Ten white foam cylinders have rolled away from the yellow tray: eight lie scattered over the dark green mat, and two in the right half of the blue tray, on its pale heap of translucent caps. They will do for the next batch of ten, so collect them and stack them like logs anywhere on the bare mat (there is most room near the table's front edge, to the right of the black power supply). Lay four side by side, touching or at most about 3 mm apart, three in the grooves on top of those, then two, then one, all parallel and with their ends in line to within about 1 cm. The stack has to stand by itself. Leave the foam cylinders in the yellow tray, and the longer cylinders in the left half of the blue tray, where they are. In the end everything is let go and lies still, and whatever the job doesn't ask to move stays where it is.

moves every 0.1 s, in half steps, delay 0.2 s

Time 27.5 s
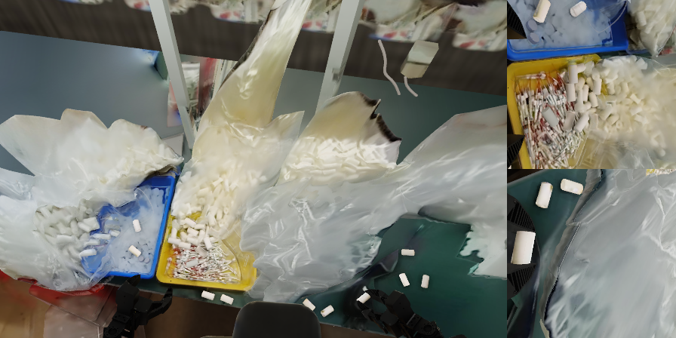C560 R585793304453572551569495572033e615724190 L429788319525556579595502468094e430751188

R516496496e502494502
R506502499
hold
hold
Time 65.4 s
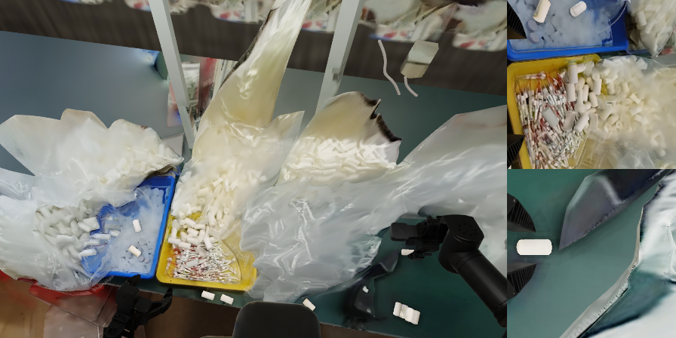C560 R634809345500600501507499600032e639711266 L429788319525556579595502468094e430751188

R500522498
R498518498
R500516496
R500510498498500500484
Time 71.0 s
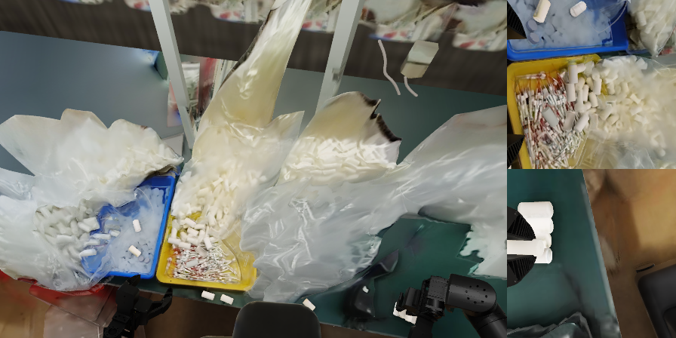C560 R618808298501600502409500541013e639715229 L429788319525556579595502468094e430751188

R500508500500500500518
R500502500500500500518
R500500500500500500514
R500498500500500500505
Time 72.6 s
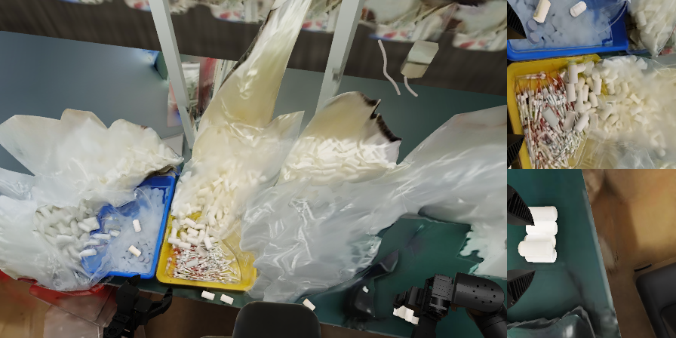C560 R618803297500600501409500541049e639715228 L429788319525556579595502468094e430751189

hold
L483504514488506505461
L467508529477510512461
L454502545474514517465
L452502547474514517480e363502624
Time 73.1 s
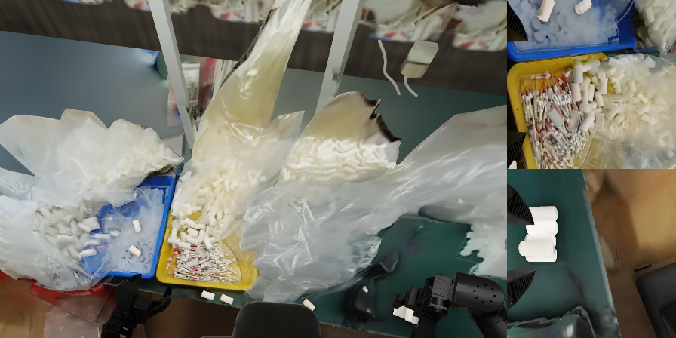C560 R618803298500600501409500541049e639715228 L427790321526565572594501465076e420752197

L450500547474514517495e374476627
L450504543474514517500
L452504545474514517500
L456508543471514515500
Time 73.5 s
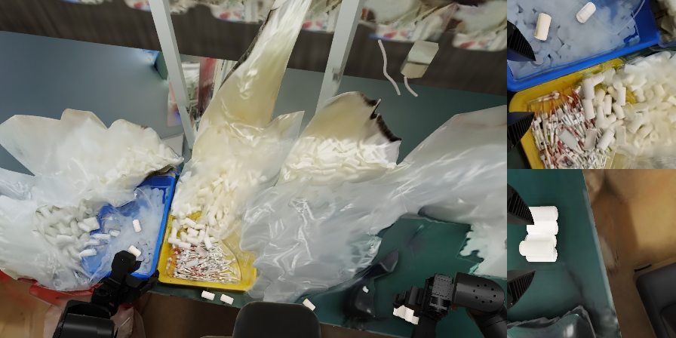C560 R618803298500600501409500541049e639715228 L419791328525579556590503456056e398752217

L472504527483508510500
L476506520485506508500e463442558
L476508520481508508500e462426564
L464506526481506512500
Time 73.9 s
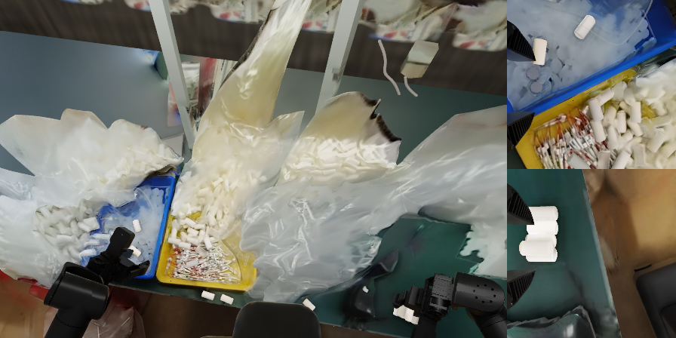C560 R618803298500600501409500541049e639715228 L412792335522589541585503448056e384742237

L481506514488504505500
L485504512492504505500
L485504510490504505500
L485502512490504505500e489448535
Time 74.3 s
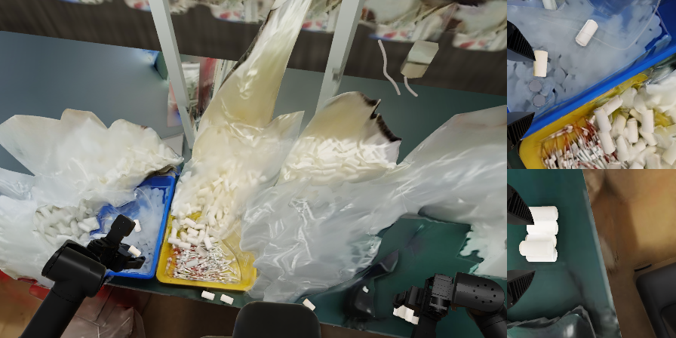C560 R618803298500600501409500541049e639715228 L407793339518594530583502444056e379730247

L489502511492504503500e493452529
L487504507492502505500
L490504505492502503500
L489504507494502503500
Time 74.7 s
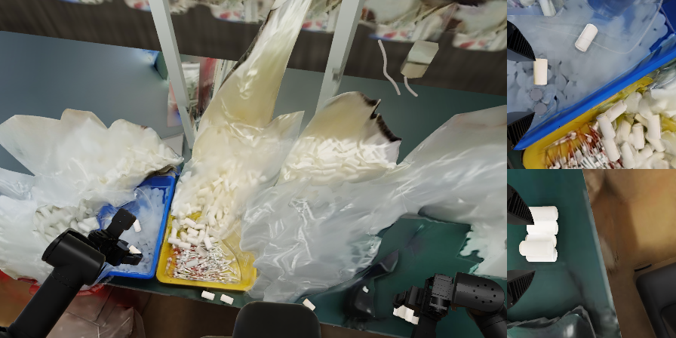C560 R618803298500600501409500541049e639715228 L405794341516596523581501441056e377721254

L491502507494502503500
L492504503
L496502500
hold
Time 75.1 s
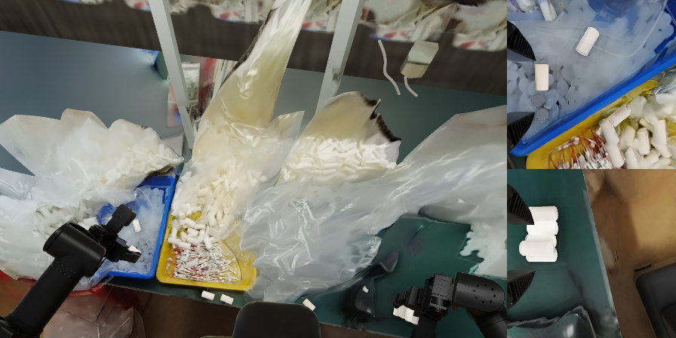C560 R618803298500600501409500541049e639715228 L403794342515597520580500440056e377717257

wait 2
L496522504500500504490
L491544511503500508490
L491550507503500508492
L494546505503498506500
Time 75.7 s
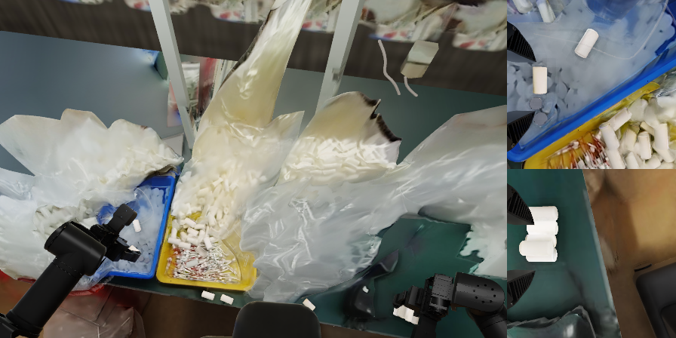C560 R618803298500600501409500541049e639715228 L402797343513597521580502440052e377716258

L498536504
L498532504
L498524504
L498518502
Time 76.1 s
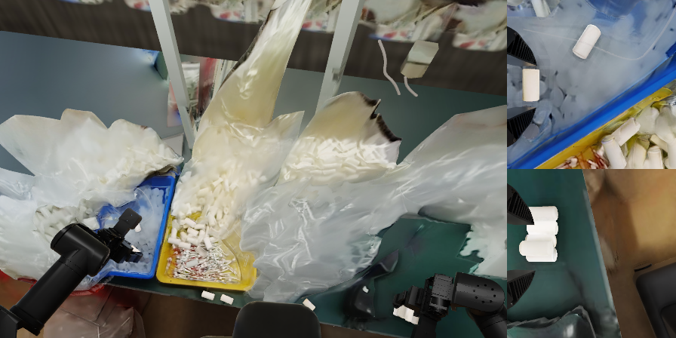C560 R618803298500600501409500541049e639715228 L402805345510597523580506441046e377714261

L498508500500500502484
L498502500500500502484
L500498500500500500488
hold
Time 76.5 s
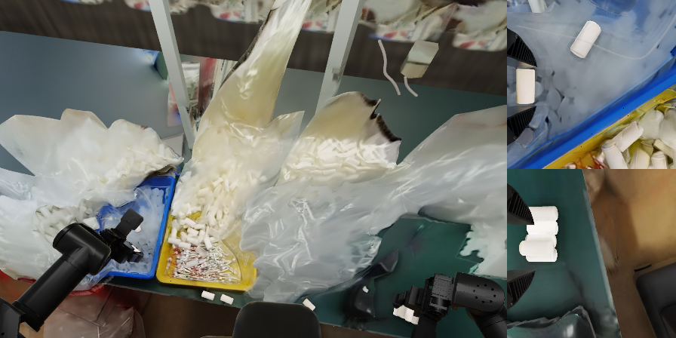C560 R618803298500600501409500541049e639715228 L401808345509597523580506441035e377712263

L500494498
L500488498
L500478498
L500472498
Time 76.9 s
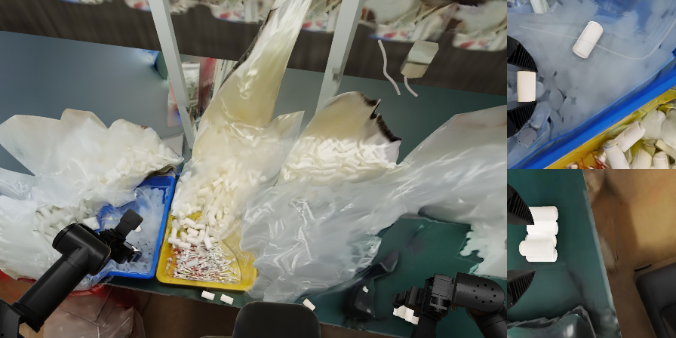C560 R618803298500600501409500541049e639715228 L401807345509597522581506441032e377713262

L502466500
L502460500
L500452502
L502448502
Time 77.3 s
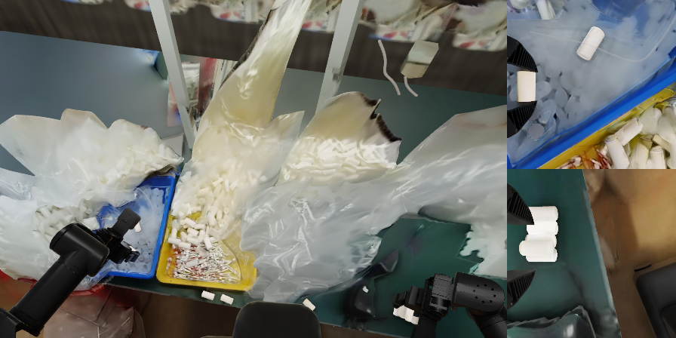C560 R618803298500600501409500541049e639715228 L401801343509597522581506441031e377715259

L502466504
L502488504
hold
hold
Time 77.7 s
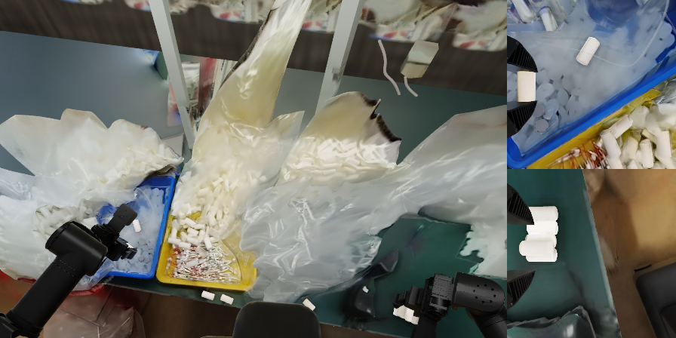C560 R618803298500600501409500541049e639715228 L401795344509597523580506441031e377716258

hold
L529498491502504498500
L556496480502508498500
L562494480502510498500
L563496482502510498500
L566498479502510496500
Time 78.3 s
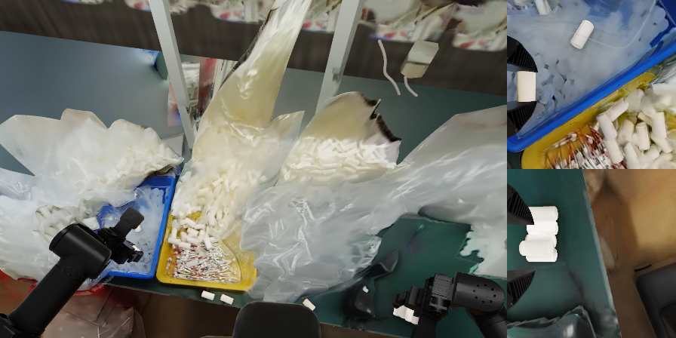C560 R618803298500600501409500541049e639715228 L409794341512597523578505438031e377716258

L568496477502512496500
L568494479502512496500
L568496479502512498500
L566496479502510498500
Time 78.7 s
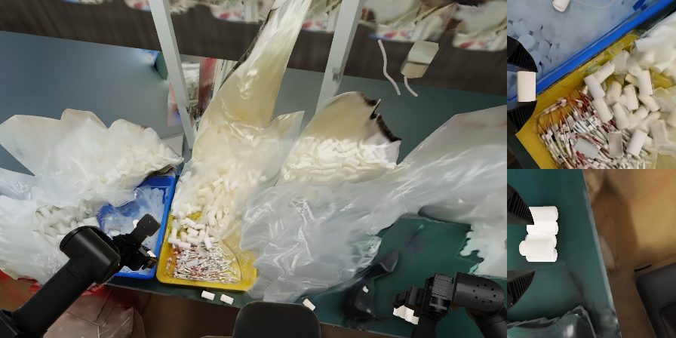C560 R618803298500600501409500541049e639715228 L421794336516596523574504433031e377715259

L568498477502510498500
L568498475502512498500
L566500473500512496500
L566500475500510496500
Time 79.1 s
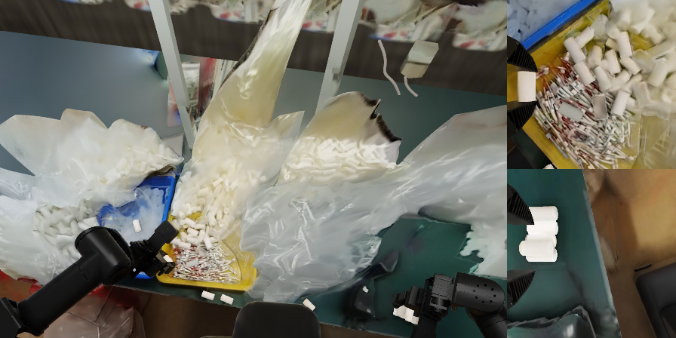C560 R618803298500600501409500541049e639715228 L435793332520595523569503428031e378710263

L568500475500510498500
L568500473500512498500
L566500473502512498500e514474537
L568498473502510496500e516476539
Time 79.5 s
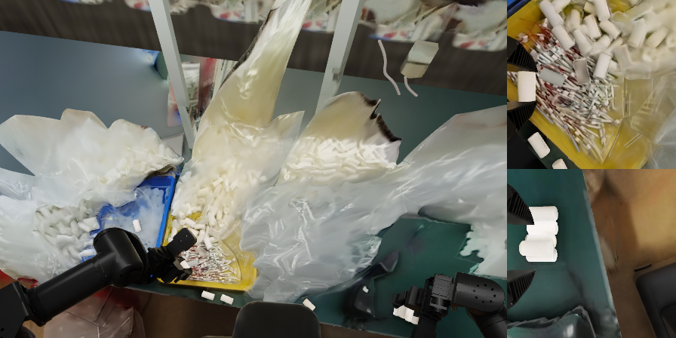C560 R618803298500600501409500541049e639715228 L451792327524595521563501422031e380703270

L570498473500510496500
L568498475500512498500
L568500475502512498500
L568500473502510496500
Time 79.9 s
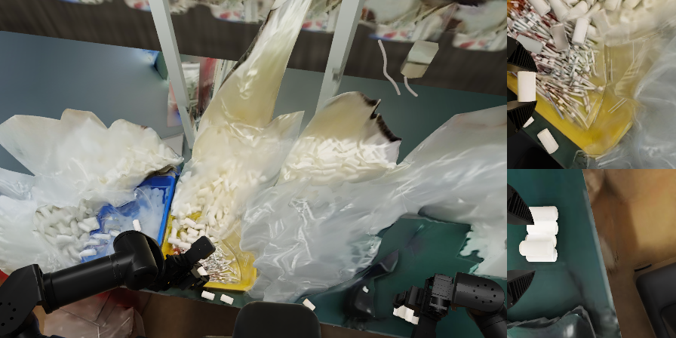C560 R618803298500600501409500541049e639715228 L463792323528594521558501419031e383697277

L568500471500510496500
L568498473500512496500
L568498475502512498500
L570498475502512498500
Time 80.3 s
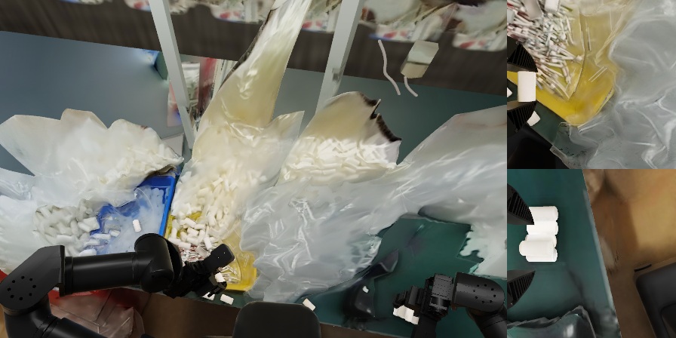C560 R618803298500600501409500541049e639715228 L477791318532593519552500415031e390692288

L572498473500512496500
L568498473500510496500
L568498473502510496500
L570498473502512496500
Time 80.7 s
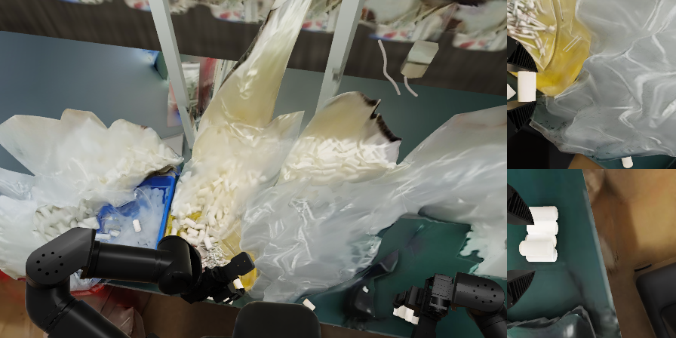C560 R618803298500600501409500541049e639715228 L491791313535592518546500411031e400688299

L570500473500512496500
L570500479502510498500
L571500483502508498500
L570500481502510496500e560516538
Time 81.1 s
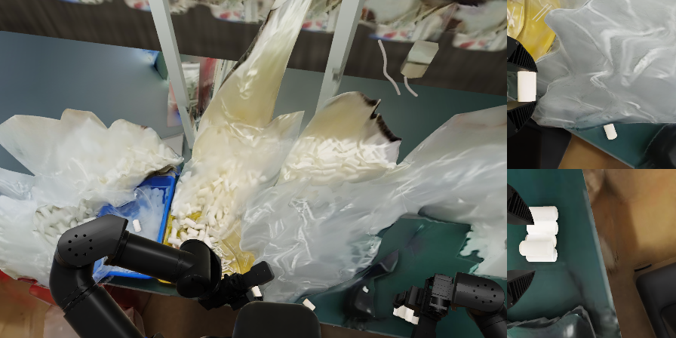C560 R618803298500600501409500541049e639715228 L505790308539591515539499408031e412688309

L571502483502510496500e560520534
L573502483500510496500
L575502485502510496500
L573504489502510496500
